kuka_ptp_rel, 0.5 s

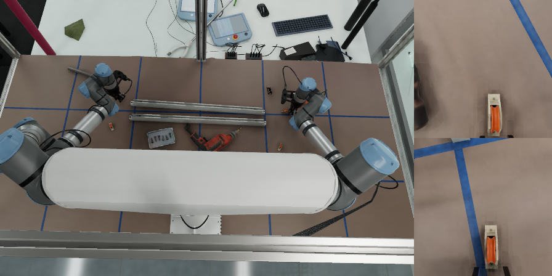R joints 63 -70 71 -65 129 -42, 613 -560 25, 0 0 -100, 98 -18 0, 28. L joints -61 -122 -60 -116 -128 -11, 672 496 23, 0 0 -100, -49 -87 0, 28. Camera -187 -30 1598, 36 -1 -93, 1 -100 2

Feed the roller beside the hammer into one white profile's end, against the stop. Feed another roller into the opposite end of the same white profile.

R: PTP_REL {A1 -0.27, A2 0.16, A3 -0.77, A4 0.80, A5 -0.12, A6 0.31}
R: GRIP(27.9)
L: PTP_REL {A1 0.28, A2 -0.18, A3 0.86, A4 -0.87, A5 0.13, A6 -0.31}
L: GRIP(28.4)
